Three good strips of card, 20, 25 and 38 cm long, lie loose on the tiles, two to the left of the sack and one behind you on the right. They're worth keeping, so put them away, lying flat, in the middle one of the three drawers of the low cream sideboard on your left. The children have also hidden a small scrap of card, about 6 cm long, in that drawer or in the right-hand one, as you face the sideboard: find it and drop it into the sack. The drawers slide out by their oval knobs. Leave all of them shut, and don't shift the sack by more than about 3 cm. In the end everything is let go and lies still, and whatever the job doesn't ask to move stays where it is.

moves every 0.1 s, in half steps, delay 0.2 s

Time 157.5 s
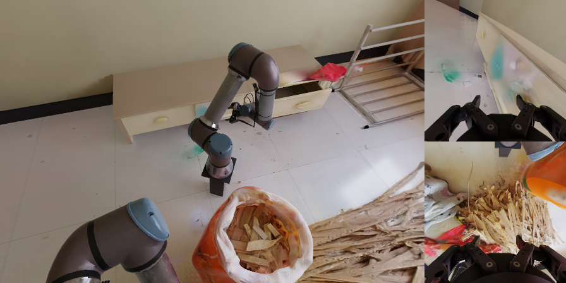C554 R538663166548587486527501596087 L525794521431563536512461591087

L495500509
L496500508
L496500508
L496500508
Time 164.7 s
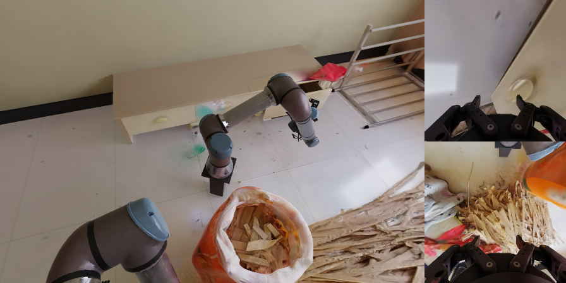C554 R538663166548587486527501596087 L683793526539565566445459573087

L503514503
L501508502
L501506502
L500504500
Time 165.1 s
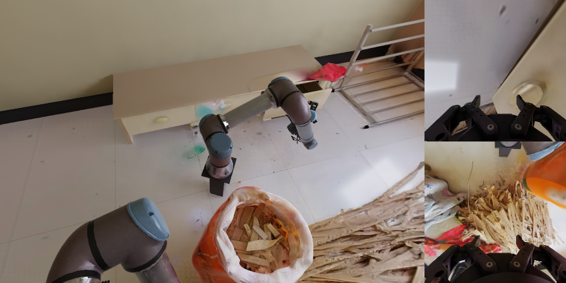C554 R538663166548587486527501596087 L685798527541563566443460572087

hold
hold
hold
hold
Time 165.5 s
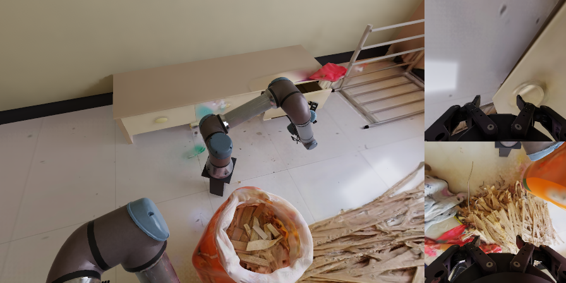C554 R538663166548587486527501596087 L685799527541563566443460572087

hold
L498498507
L494498515
L492498522
L492496528
L491496530
L491498530
L493500529
L493500526
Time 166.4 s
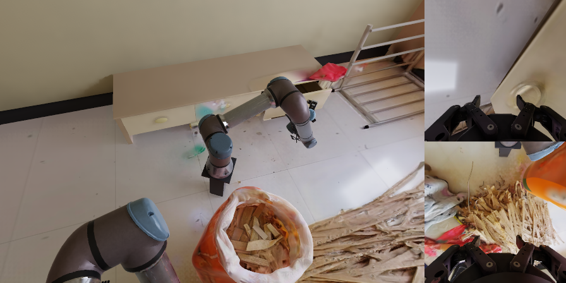C554 R538663166548587486527501596087 L684799529541563566443460572087

L493500526
L493502526
L493502529
L491502530
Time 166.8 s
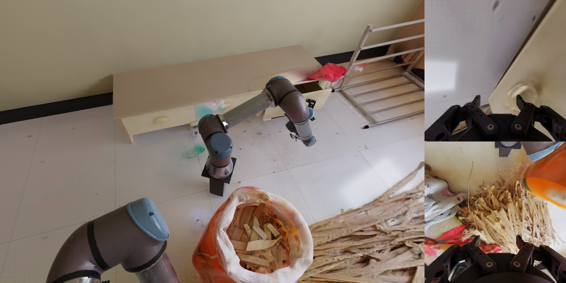C554 R538663166548587486527501596087 L683798533541563566443460572087

L491500533
L491500533
L489500534
L489500534
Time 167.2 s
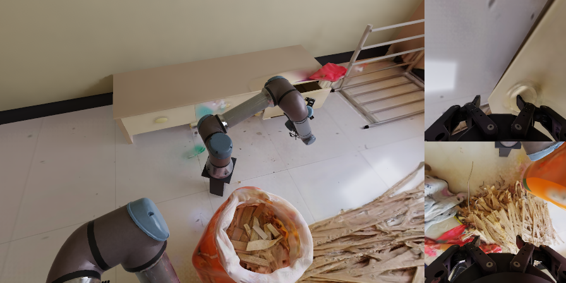C554 R538663166548587486527501596087 L682799536541563566443460572087

L489500534
L489500534
L490502532
L491502530
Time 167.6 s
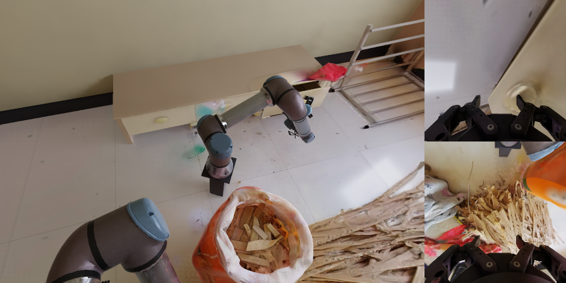C554 R538663166548587486527501596087 L681799540541563566443460572087

L491502530
L490502532
L491502533
L491500533
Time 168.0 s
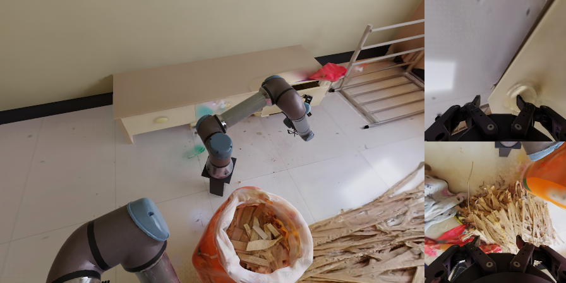C554 R538663166548587486527501596087 L680799544541563566443460572087

L489500534
L489500534
L489500534
L489500534
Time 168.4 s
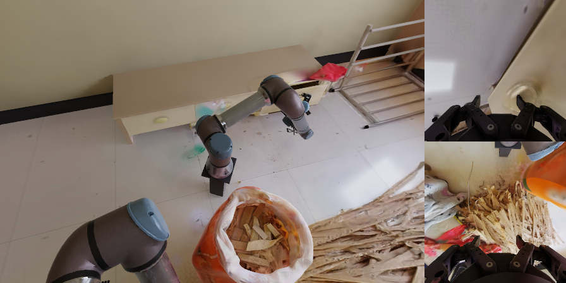C554 R538663166548587486527501596087 L679799548541563566443460572087

L490500532
L491502530
L491502530
L491502533
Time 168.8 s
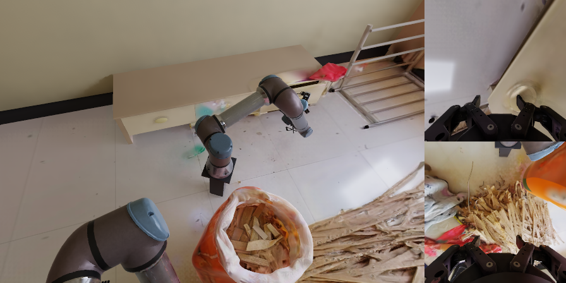C554 R538663166548587486527501596087 L678799552541563566443460572087

L491502533
L491500533
L490500532
L491500530
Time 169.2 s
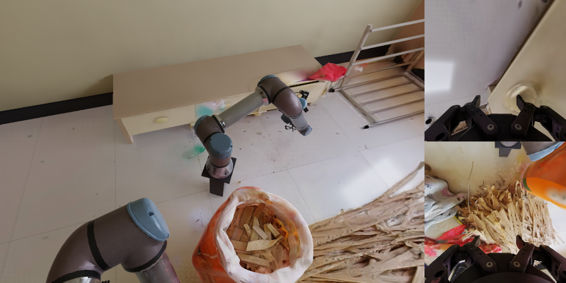C554 R538663166548587486527501596087 L677799555541563566443460572087

L492500528
L493500526
L493500523
L494500521
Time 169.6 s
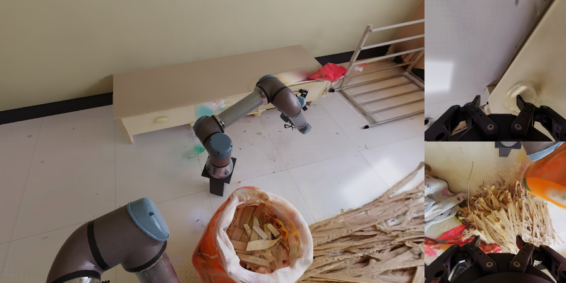C554 R538663166548587486527501596087 L676799559541563566443460572087

L494500518
L495500517
L496500514
L496500514
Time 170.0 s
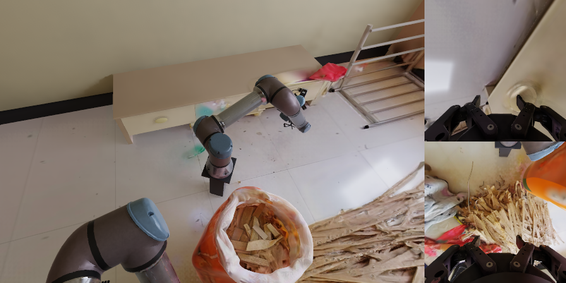C554 R538663166548587486527501596087 L675799561541563566443460572087

L496500511
L496500511
L496500511
L498502510
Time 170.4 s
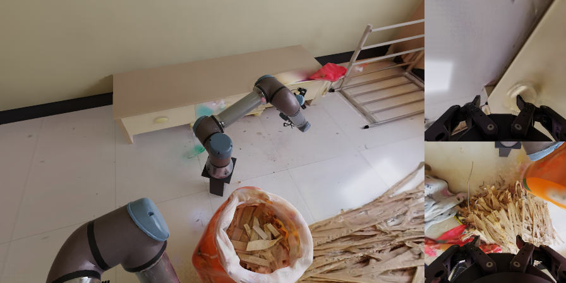C554 R538663166548587486527501596087 L675799562541563566443460572087

L498502510
L498502510
L496502508
L496500508
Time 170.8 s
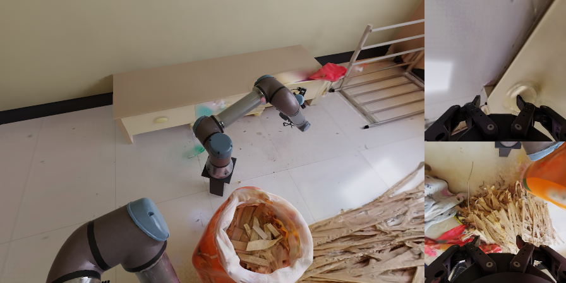C554 R538663166548587486527501596087 L674799564541563566443460572087

L496500508
L498500507
L496500508
L498500507
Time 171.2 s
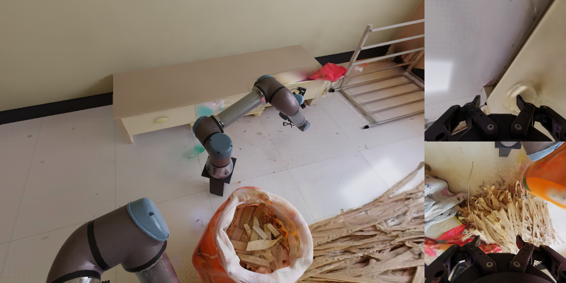C554 R538663166548587486527501596087 L674799564541563566443460572087

L498500507
L498500507
L498500507
L498500507
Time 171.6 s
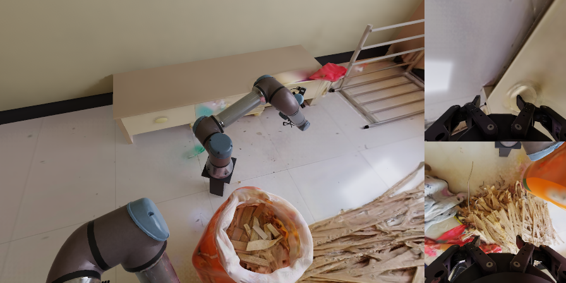C554 R538663166548587486527501596087 L674799565541563566443460572087

L498500507
L497502505
L497500505
L495500507
L500500500
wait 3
L505486483
L509472464
L518442436
L527410413
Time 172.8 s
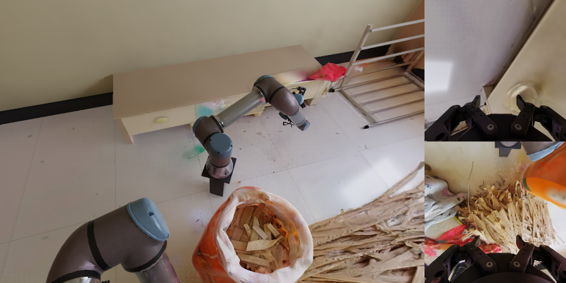C554 R538663166548587486527501596087 L674799565540563566443460572087

L532392397
L533380388
L531388395
L527398406
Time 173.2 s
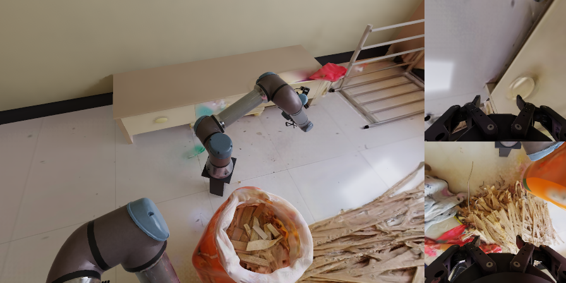C554 R538663166548587486527501596087 L677791556540563566443460572087

L518426434
L511450457
L507470477
L506484488
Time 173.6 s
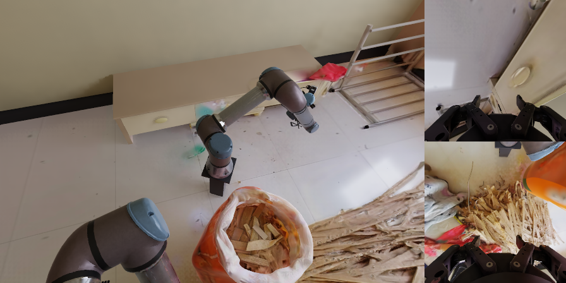C554 R538663166548587486527501596087 L680779545540563566443460572087

L503490495
hold
hold
L498504504
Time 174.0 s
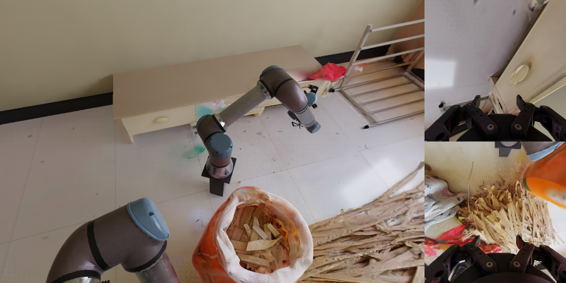C554 R538663166548587486527501596087 L681776542540563566443460572087

L498504504
L498504504
L500504503
L500506503
L498508501
L500506500
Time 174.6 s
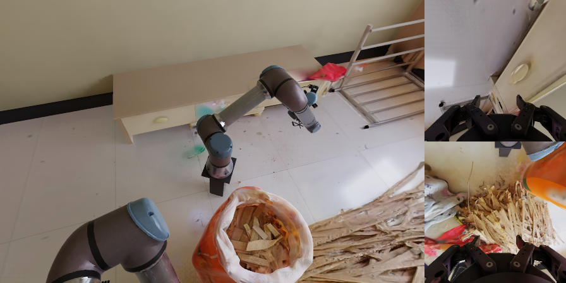C554 R538663166548587486527501596087 L681775542541563566443460572087

hold
hold
hold
hold
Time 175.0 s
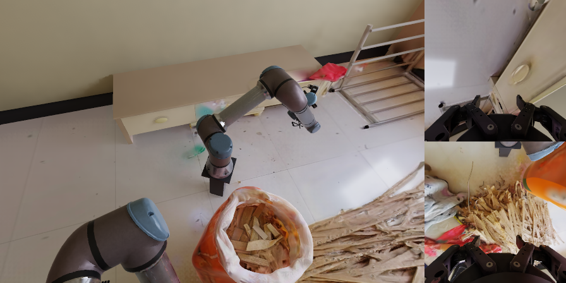C554 R538663166548587486527501596087 L681776542541563566443460572087

hold
hold
hold
hold
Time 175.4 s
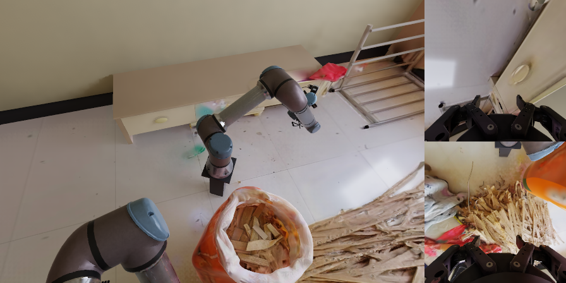C554 R538663166548587486527501596087 L681776542541563566443460572087

hold
hold
hold
hold
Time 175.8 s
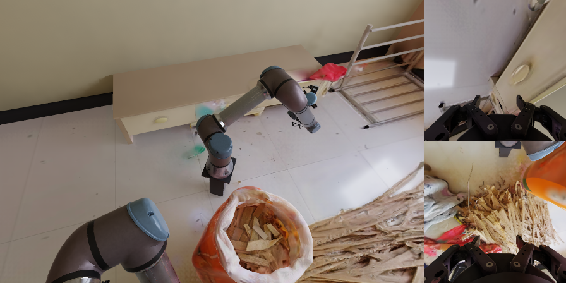C554 R538663166548587486527501596087 L681777542540563566443460572087

hold
hold
hold
hold
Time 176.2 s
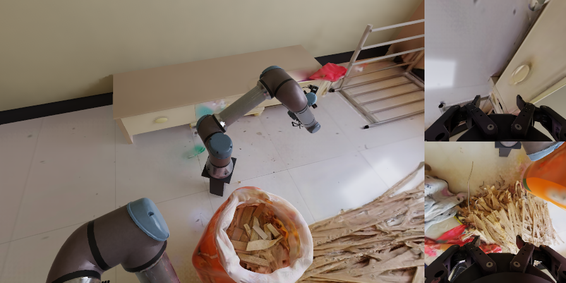C554 R538663166548587486527501596087 L681777542540563566443460572087

done
